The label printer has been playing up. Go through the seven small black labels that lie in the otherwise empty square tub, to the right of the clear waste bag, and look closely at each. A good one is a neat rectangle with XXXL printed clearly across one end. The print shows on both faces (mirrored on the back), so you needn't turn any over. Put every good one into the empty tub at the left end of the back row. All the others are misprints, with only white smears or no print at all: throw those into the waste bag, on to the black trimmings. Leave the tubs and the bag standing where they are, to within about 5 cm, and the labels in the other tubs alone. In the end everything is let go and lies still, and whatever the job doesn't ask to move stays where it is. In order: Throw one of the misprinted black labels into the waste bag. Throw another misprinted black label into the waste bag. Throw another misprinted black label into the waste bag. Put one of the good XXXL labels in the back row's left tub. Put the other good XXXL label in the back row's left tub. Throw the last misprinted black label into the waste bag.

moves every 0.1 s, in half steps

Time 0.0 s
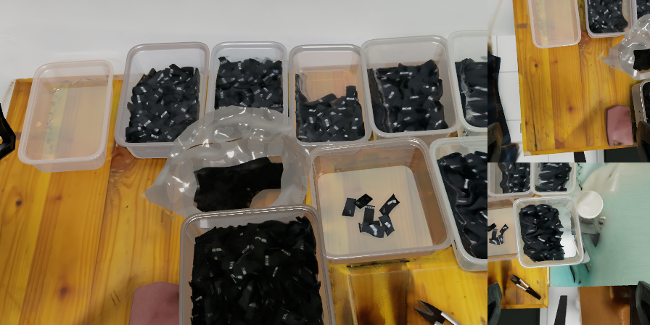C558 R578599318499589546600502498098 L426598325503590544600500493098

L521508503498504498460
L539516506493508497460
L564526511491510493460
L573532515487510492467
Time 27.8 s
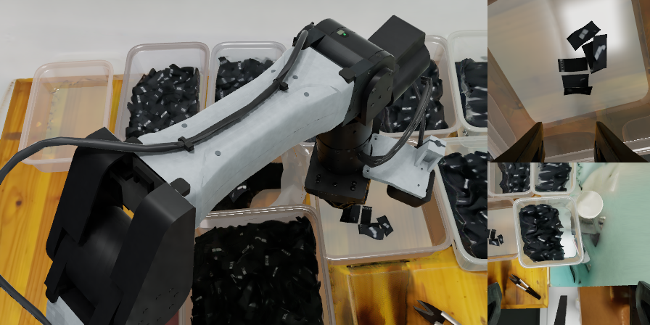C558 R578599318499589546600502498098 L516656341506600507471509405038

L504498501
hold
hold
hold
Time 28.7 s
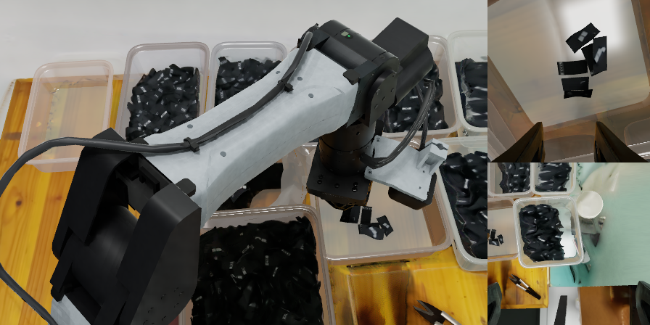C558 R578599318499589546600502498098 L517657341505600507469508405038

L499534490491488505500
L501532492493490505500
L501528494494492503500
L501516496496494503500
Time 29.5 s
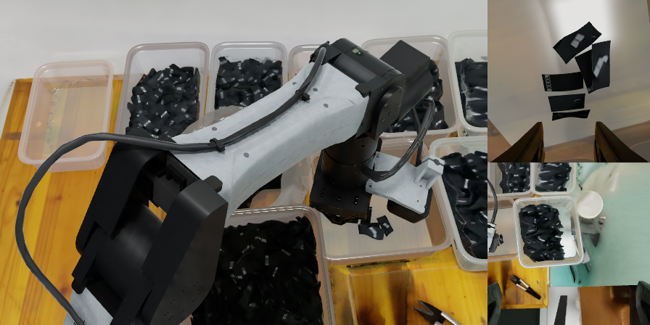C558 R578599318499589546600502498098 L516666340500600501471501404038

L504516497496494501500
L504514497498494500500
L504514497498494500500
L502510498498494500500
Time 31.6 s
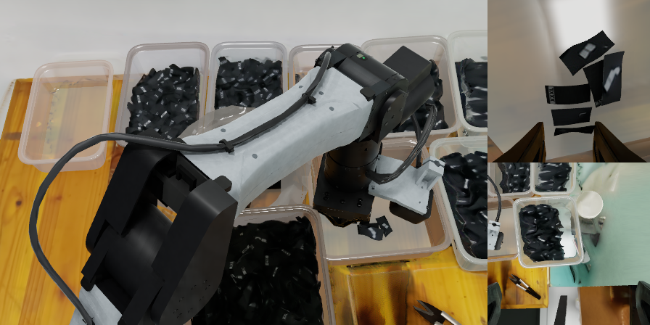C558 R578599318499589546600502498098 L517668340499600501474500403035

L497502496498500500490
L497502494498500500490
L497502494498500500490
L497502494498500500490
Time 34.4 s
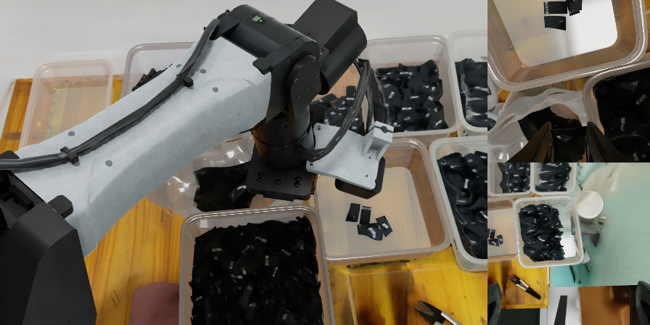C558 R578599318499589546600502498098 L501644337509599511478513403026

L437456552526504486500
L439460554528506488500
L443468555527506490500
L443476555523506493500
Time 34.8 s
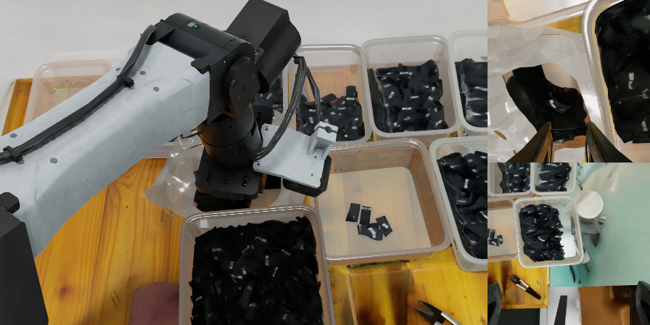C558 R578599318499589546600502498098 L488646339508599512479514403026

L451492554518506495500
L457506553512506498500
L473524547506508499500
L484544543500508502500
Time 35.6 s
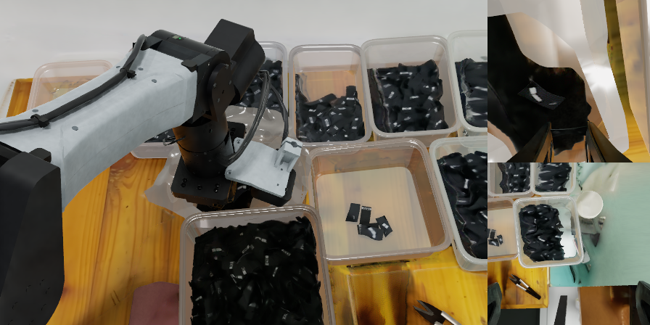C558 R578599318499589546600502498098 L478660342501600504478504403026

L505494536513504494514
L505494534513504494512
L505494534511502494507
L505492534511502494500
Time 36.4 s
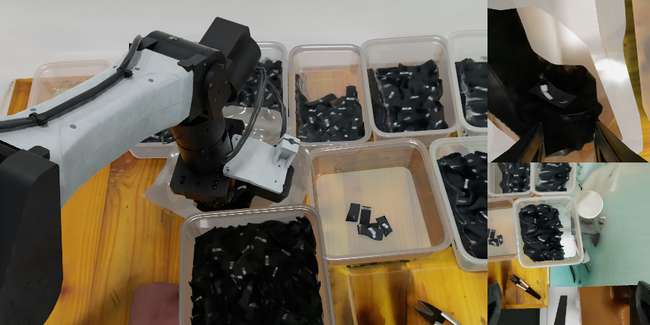C558 R578599318499589546600502498098 L477660345503600506478507403038

L526422514521502489500
L538396511522500487500
L559386505522500487500
L576390495516498487500
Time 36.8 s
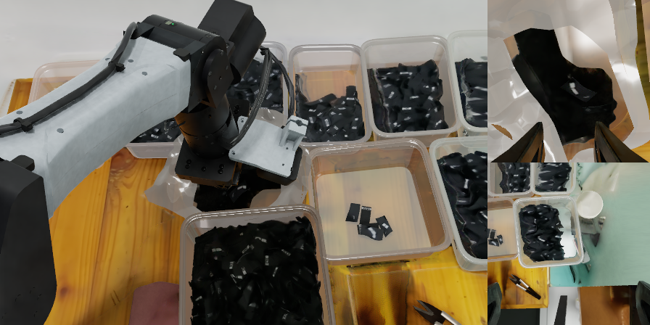C558 R578599318499589546600502498098 L482652348507599514477516404038

L586418477505496491500
L584442467497494494500
L582468466490492499500
L582492464484490502500
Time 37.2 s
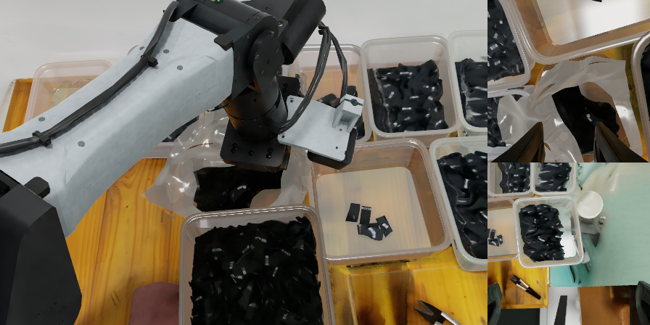C558 R578599318499589546600502498098 L498643347512598518476520405038

L580510464483490507500
L577514462483490507500
L572524465485490506500
L560532467487490506500
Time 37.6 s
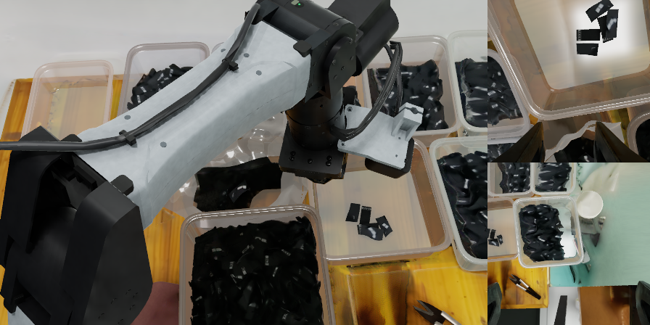C558 R578599318499589546600502498098 L511647344510599512476514404038

L536526470489490506500
L525526476491492505500
L522524483493492505500
L522524485493494505500
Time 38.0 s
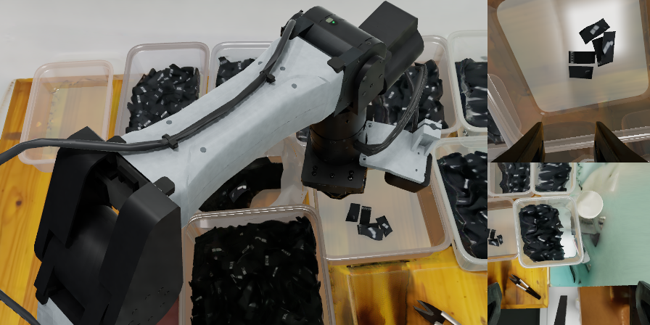C558 R578599318499589546600502498098 L515652342508599509478511403038

L522524483493494505500
L515516482493494505500
L512508484495496505500
L510506484495496505500
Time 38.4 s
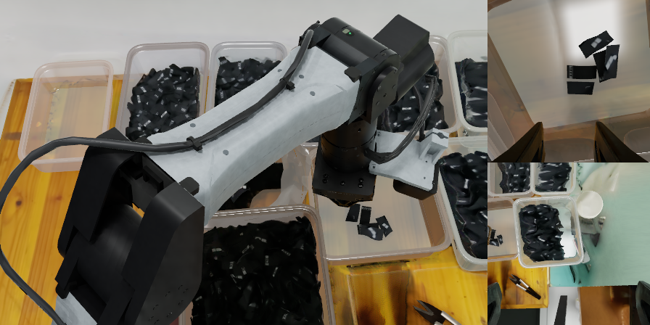C558 R578599318499589546600502498098 L518657342506600507478508403038

L510508484495496505500
L510510482495496505500
L507512481495496505500
L508508483495496505500
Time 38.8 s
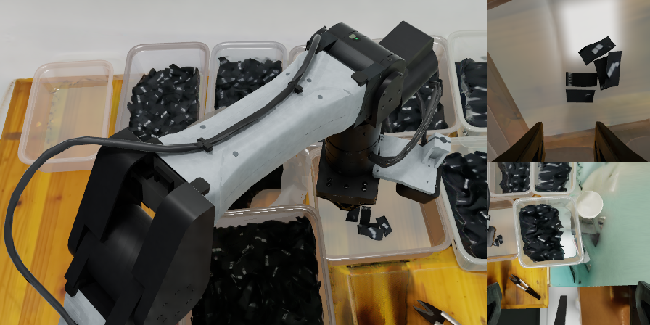C558 R578599318499589546600502498098 L518660342505600506479507403038

L506502485496496503500
L506500485
L504496485
L506496485
L506496485
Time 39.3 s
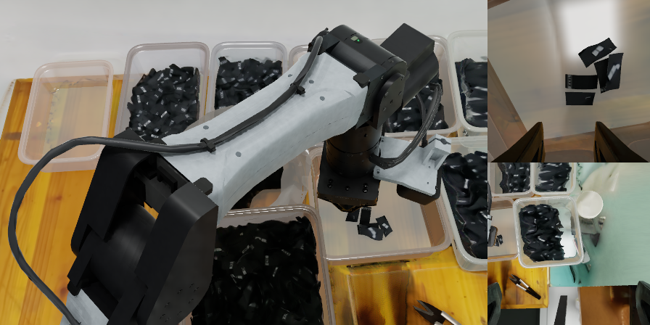C558 R578599318499589546600502498098 L519660342505600505479506402038

L504496485
L504496487
L501496490
L497496494
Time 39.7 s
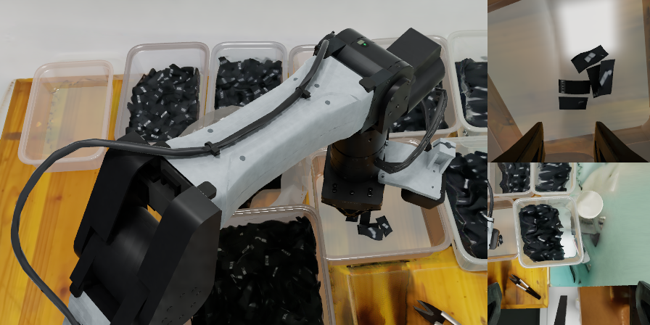C558 R578599318499589546600502498098 L519660340504600505480505402038

L498496498
L500496500
L500496502
hold
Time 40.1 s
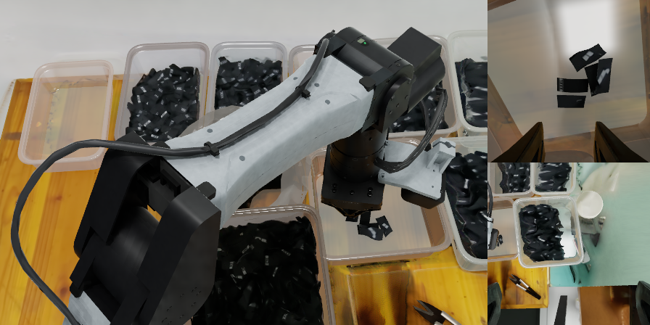C558 R578599318499589546600502498098 L519660340504600504480505402038

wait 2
L500506500498502502500
L500512498
L500522498497502505500
L497534496495502507500
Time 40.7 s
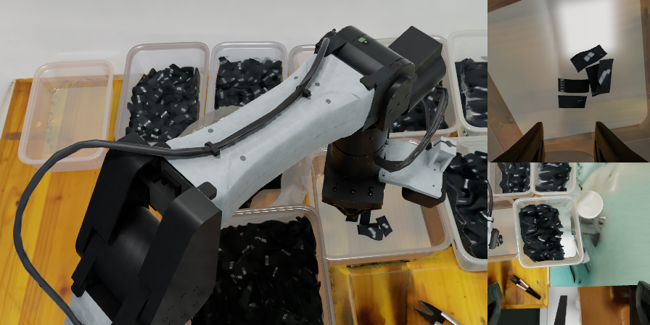C558 R578599318499589546600502498098 L519660340503600504480504402038

L497532496495502507500
L498530498495502505500
L500522498
L500520500497502505500
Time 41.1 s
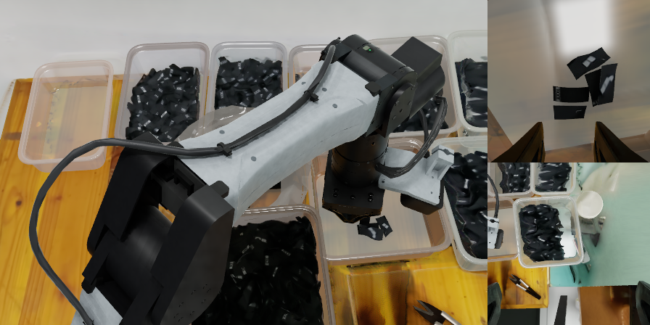C558 R578599318499589546600502498098 L519664340501600502480502402038

L500522500
L500526498497502505500
L495526495497502505500
L495522497
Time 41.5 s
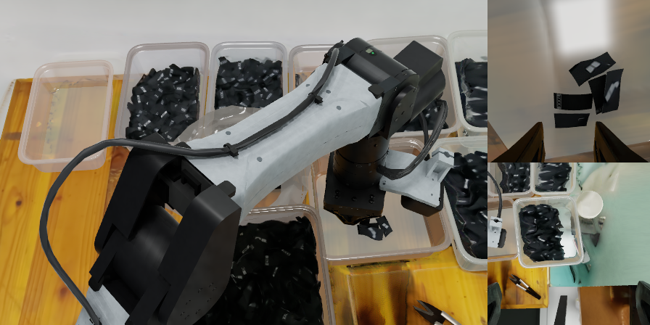C558 R578599318499589546600502498098 L520666340500600501480501402038

L497520496
L497520496
L497520496
L497518496
L497518496
L497518496
L497518496
L498514498
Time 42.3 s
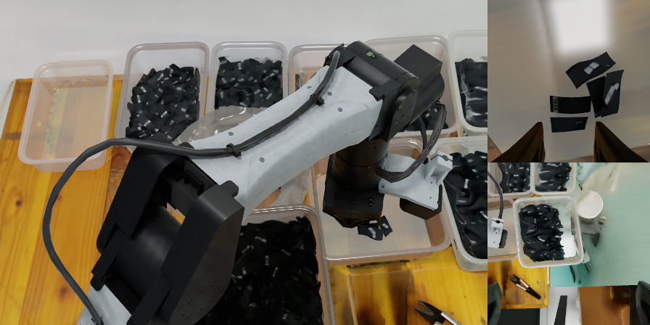C558 R578599318499589546600502498098 L519668339499600500480499402038

L500508500
L503504504
L503504504
L503504504
L502504502
L502504502
hold
L500502500500502502495
L498502500500502502495
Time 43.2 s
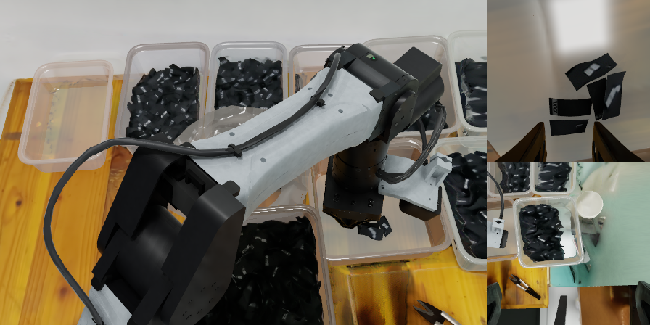C558 R578599318499589546600502498098 L519668340499600500480500402036

L500502500500502502490
L500502498498502502490
L497502496498502502490
L495502497496500503490
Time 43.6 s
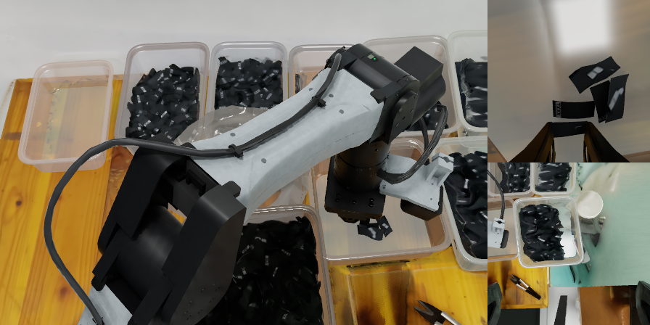C558 R578599318499589546600502498098 L520668340500600501479501402024

L495502497496500503490
L495502497498500502495
L495502497498500502495
L495502497498500502495
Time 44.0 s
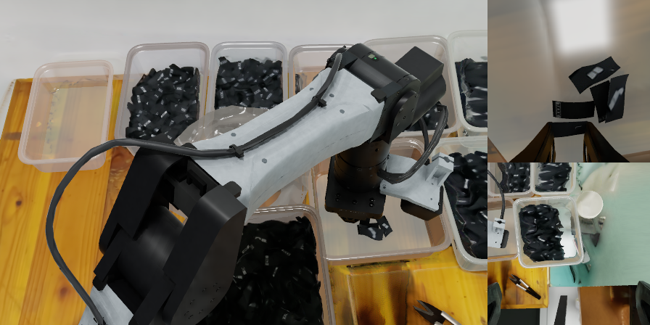C558 R578599318499589546600502498098 L520668340499600501479501402024

L495502497498500502505
L495502497
L495502497
L495502497
L495502497
L495502497
L495502497
L495502497
L495502497
L495502497
L495502497
L497502496
L500484500502500498500
L502468502503500495500
L505442505509500491500
L507416509512500486500
L503390508515496482500
L499364506519492479500
L495340509526488472500
L502354514526490472500
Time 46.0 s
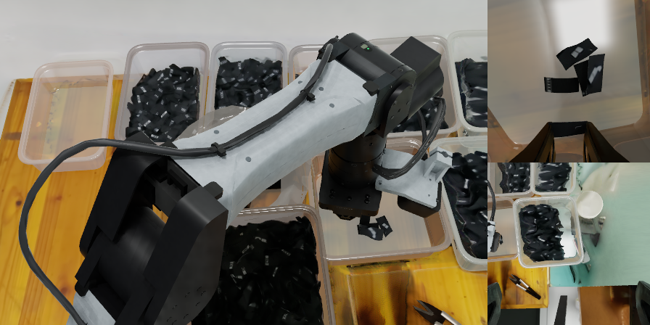C558 R578599318499589546600502498098 L517660338501600502479502402024

L499356518528486470500
L486368526528484470500
L470370527529480467500
L455374539531480467500
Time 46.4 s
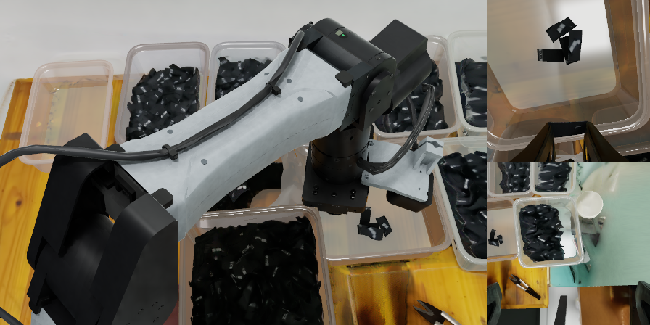C558 R578599318499589546600502498098 L512651335504600505482506402024

L445382553533478467500
L440404559534478469500
L438424558530480473500
L440436556531484475500
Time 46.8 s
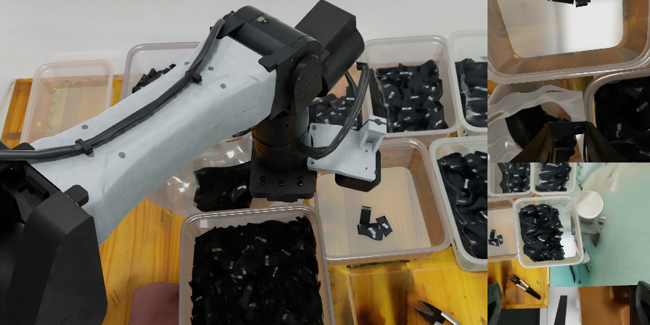C558 R578599318499589546600502498098 L498647337505600508492508401024

L442438557533486477500
L442444557531488479500
L446450559530488481500
L454468557524488486500
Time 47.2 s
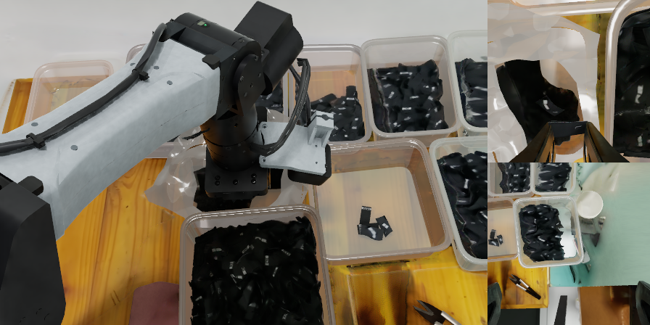C558 R578599318499589546600502498098 L486650340504600508499508400024

L460486555519488489500
L473502551513488492500
L483520547509488495500
L494528543505490495500
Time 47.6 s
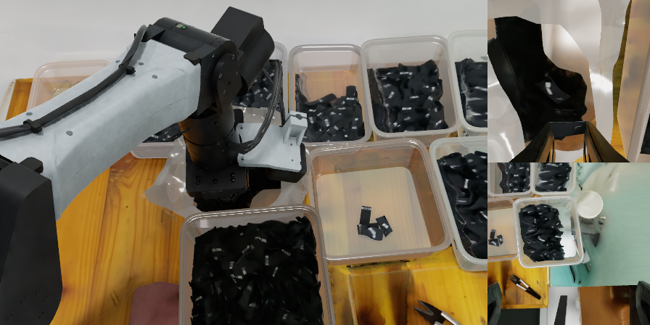C558 R578599318499589546600502498098 L480656342501600504503504400024

L502526538507490495500
L504504540513492492500
L508484541519492489500
L508476541521492489514
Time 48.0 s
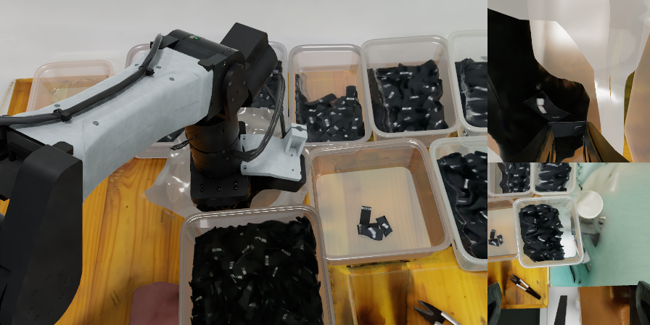C558 R578599318499589546600502498098 L480662342499600501504501400026

L506474540519492489512
L506474538519492489507
L506474538519492489500
L506474538519492489500
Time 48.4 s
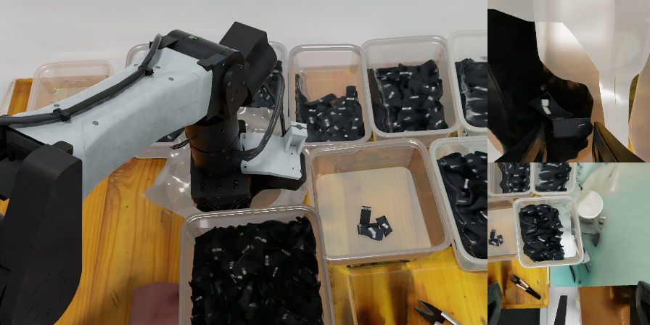C558 R578599318499589546600502498098 L480662344500600502504502400036

L505474534517492489500
L509452523519492489500
L512432514520490487500
L525408502520490487500
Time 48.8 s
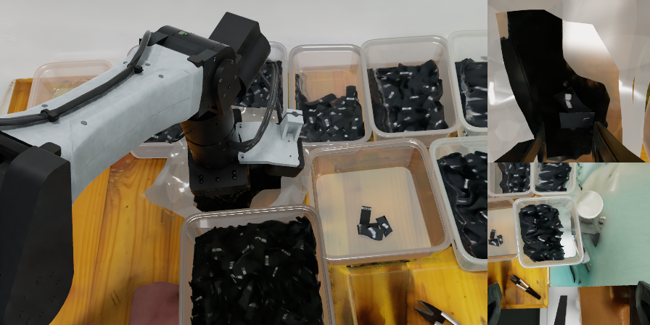C558 R578599318499589546600502498098 L480660346503600507508507401036

L538396496520488485500
L557406489512488488500
L576416483506488489500
L589434473499488494500
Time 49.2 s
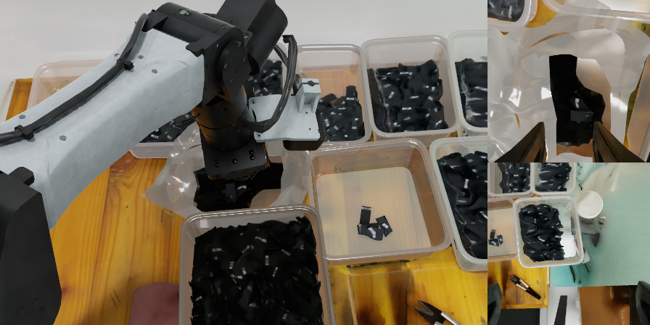C558 R578599318499589546600502498098 L486648347509598516514515402036

L588458465491486497500
L585484461484486502500
L581506460481484505500
L579512458481484507500
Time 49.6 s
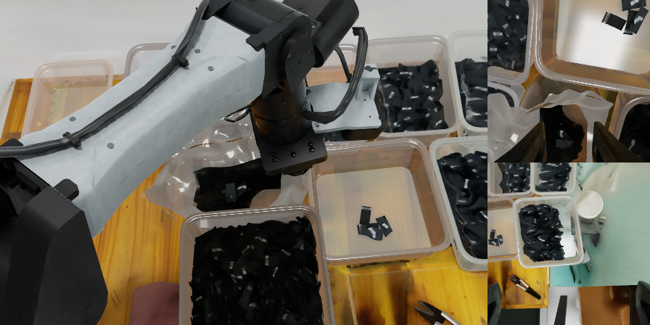C558 R578599318499589546600502498098 L503642344511598515520513403036

L578508456483484507500
L581508458484484504500
L579516458485484506500
L569536459485482506500
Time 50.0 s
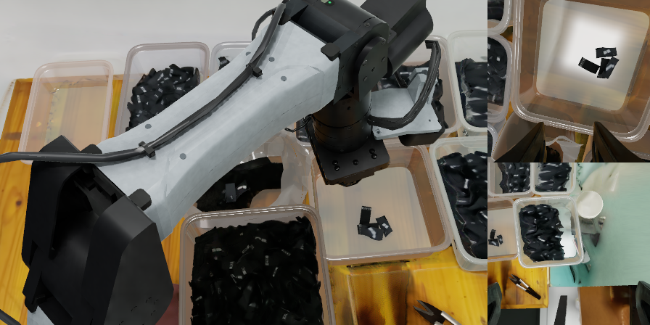C558 R578599318499589546600502498098 L518643341511599512525509404036

L559548461485484508500
L535542466487486508500
L529538476489488508500
L521534479491490507500
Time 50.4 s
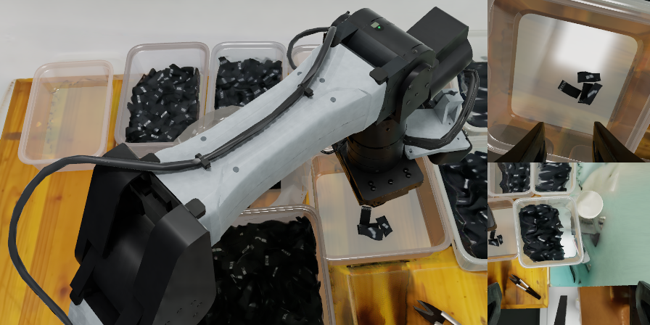C558 R578599318499589546600502498098 L524650338508599508531506405036

L522536483493492505500
L519538479491496507500
L517530479493498505500
L516526483495498505500
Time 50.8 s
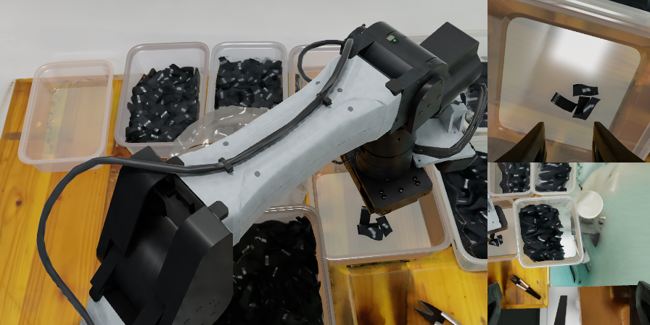C558 R578599318499589546600502498098 L526655337506600507534504406036

L511520482495498505500
L514522484495498505500
L514526484495498505500
L514526484495498505500
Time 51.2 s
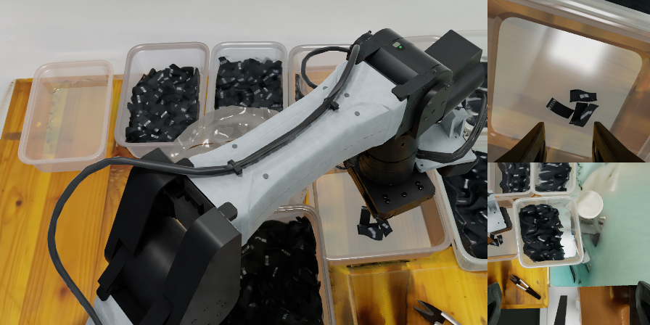C558 R578599318499589546600502498098 L527658337505600505536503407036

L512522484495500505500
L512516486
L510510486
L508506487
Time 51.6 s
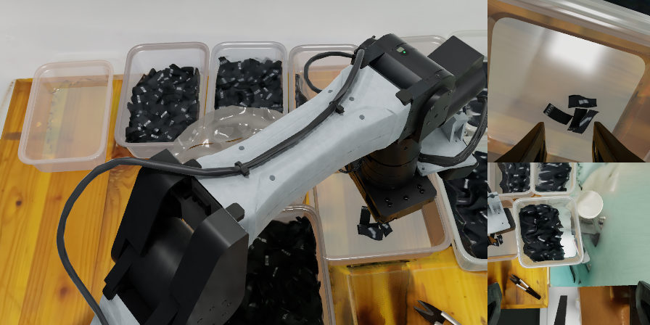C558 R578599318499589546600502498098 L528659337504600505536503407036

L508504485
L508504485
L506506485
L500506488
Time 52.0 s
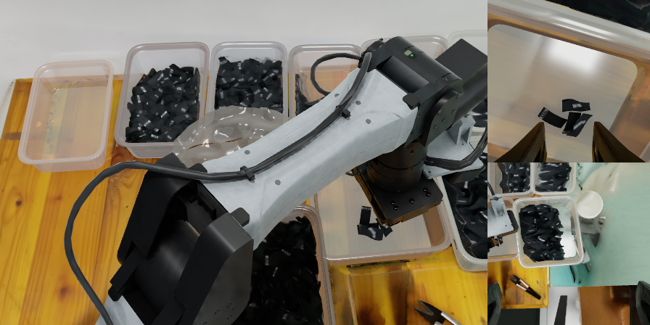C558 R578599318499589546600502498098 L529660336504600504536503407036

L497504492
L495500497
hold
hold
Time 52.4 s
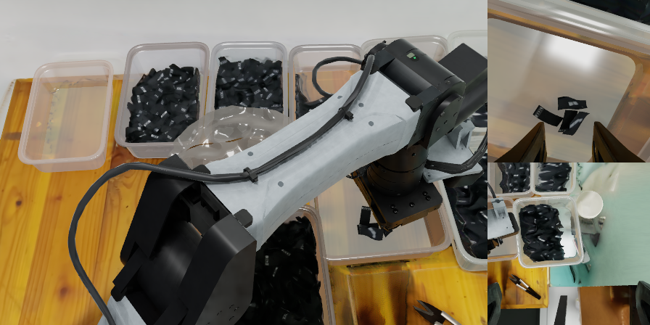C558 R578599318499589546600502498098 L529660335502600503536502407036

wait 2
L500506500
L500512498498498500500
L498522498
L498530498496500503500
L498530500
L503530504498500502500
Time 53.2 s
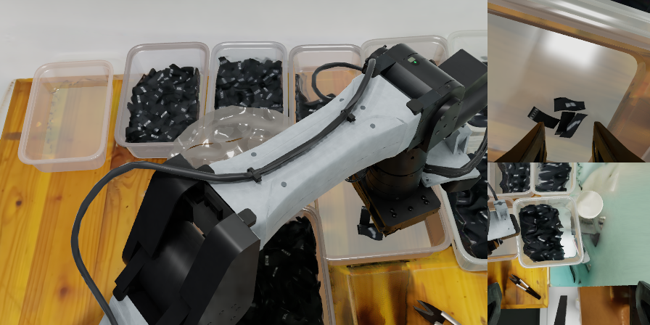C558 R578599318499589546600502498098 L528662334501600501536501407036

L503530504
L505528505500500502500
L505524505
L505526507500500500500
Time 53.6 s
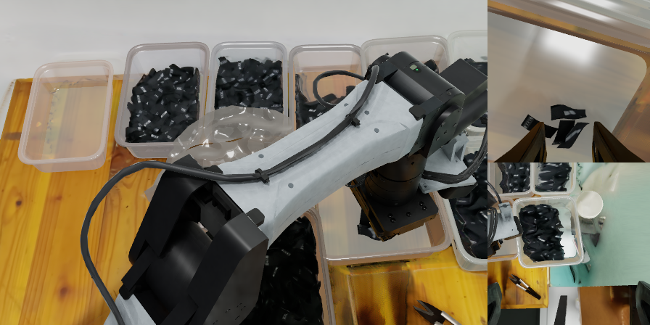C558 R578599318499589546600502498098 L528666334499600499536500407036

L507522507
L507522507
L507516509
L509510509
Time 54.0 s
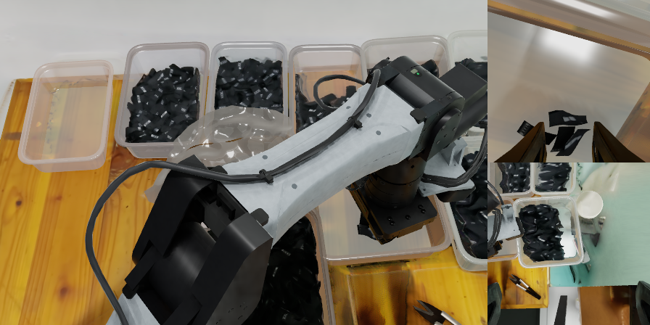C558 R578599318499589546600502498098 L527667334498600499536500407036

L507510509
L507510509
L507510509
L507510509
L505510507
L503510504
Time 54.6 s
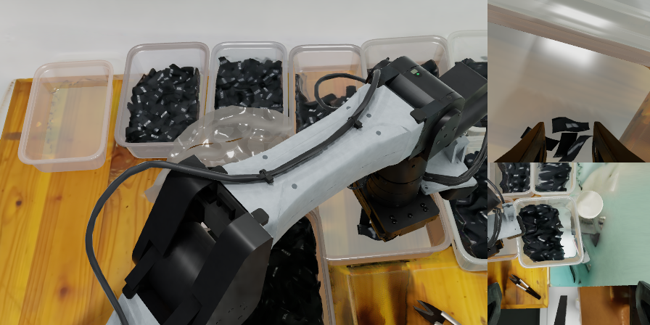C558 R578599318499589546600502498098 L529667334499600500536500407036

L500510500
L498508498
L496508499
L496508499499500504495
L498508498499500504495
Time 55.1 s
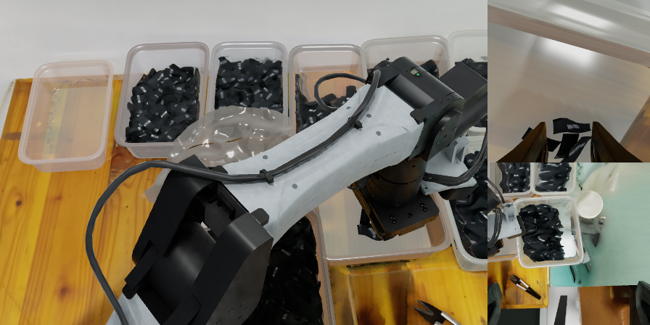C558 R578599318499589546600502498098 L529668335499600501536501407034

L497508496498500502490
L500508498498500502490
L499508496496500503490
L499508496496500503490
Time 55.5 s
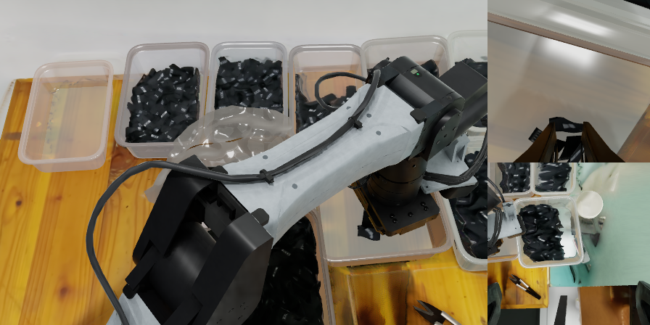C558 R578599318499589546600502498098 L529668335500600501536501407018

L497508496496500503490
L495508495496500503492
L495508495496500503494
L495508495496500503495
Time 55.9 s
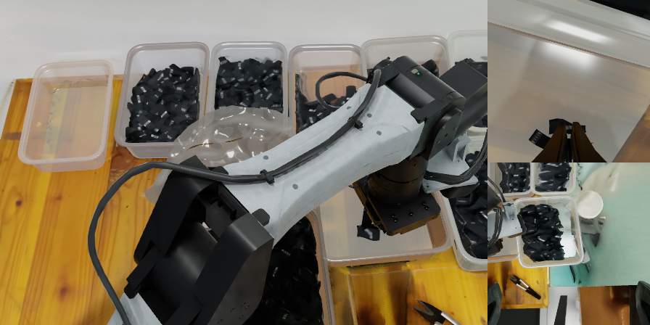C558 R578599318499589546600502498098 L529668335500600501536501407004

L495508495496500503495
L495508495
L495506495
L495506495
L495506495
L495506495
L495506495
L495506495
L495506495
L495506495
L495506495
L495506495
L495506495
L497490496500500500538
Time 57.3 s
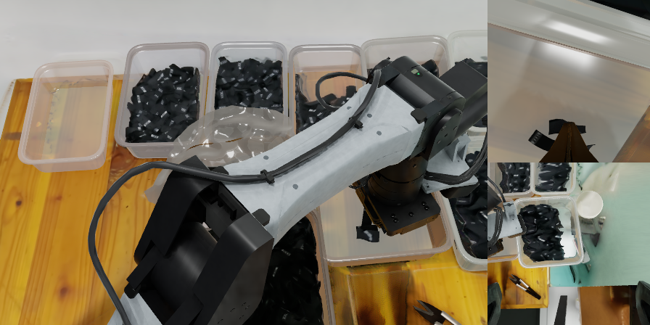C558 R578599318499589546600502498098 L529668335500600501536501407007

L502472498502500498538
L502448502507500493523
L505422505510500488500
L501428506511516490500
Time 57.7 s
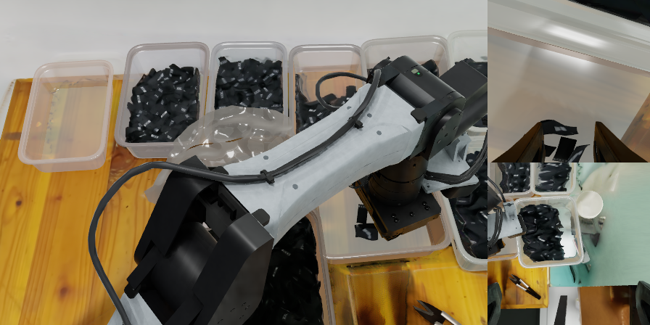C558 R578599318499589546600502498098 L529668335500600501536500407038

L499434506509530493500
L497438507509544495500
L495442507507552495500
L497442505507540495500
